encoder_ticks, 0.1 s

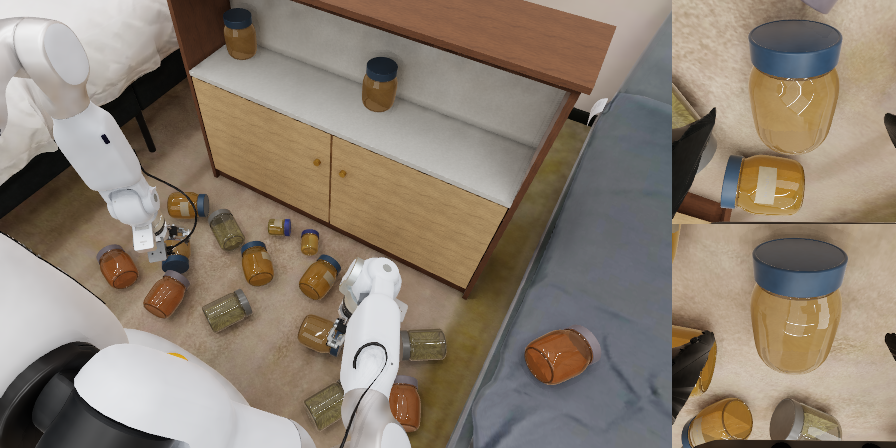R joints -38 55 -10 76 151 9 74, 428 -198 118, -4 28 -96, -99 -17 0, 101. L joints -32 -70 142 -95 -20 21 9, 392 325 117, 20 20 -96, -69 73 1, 100. Camera 6 -415 1171, 53 29 -80, 51 -86 3
1621,2670,1934,2916,3770,2145,2892,101,1678,1255,3659,966,1818,2287,2145,100

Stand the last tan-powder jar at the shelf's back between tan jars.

1622,2681,1926,2914,3751,2163,2890,101,1690,1254,3657,982,1819,2281,2145,101
